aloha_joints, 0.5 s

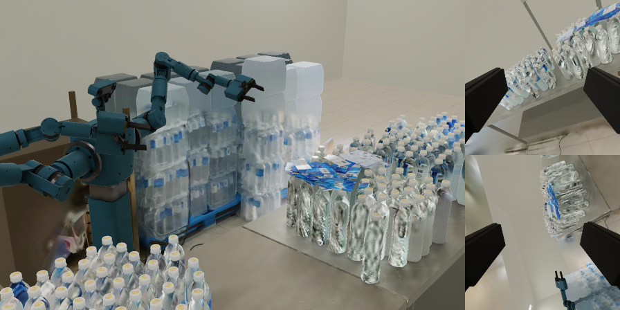R joints 71 21 135 121 88 -25 -42, 423 -397 458, 83 52 -19, -30 14 -94, 72. L joints -119 38 134 -122 -65 -23 -12, 528 571 397, 93 -34 -15, -36 -76 -54, 72. Torso joints 58. Base. Camera 1219 -1824 984, -30 89 -34, 95 32 0
[-2.068, 0.669, 2.342, -2.125, -1.140, -0.395, -0.208, 1.00, 1.247, 0.363, 2.361, 2.107, 1.544, -0.432, -0.731, 1.00, 0.058, 0.000, 0.000, 0.000]

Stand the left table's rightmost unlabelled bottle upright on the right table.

[-2.068, 0.669, 2.342, -2.125, -1.140, -0.395, -0.208, 1.00, 1.247, 0.363, 2.361, 2.107, 1.544, -0.433, -0.731, 1.00, 0.058, 0.021, 0.011, -0.003]
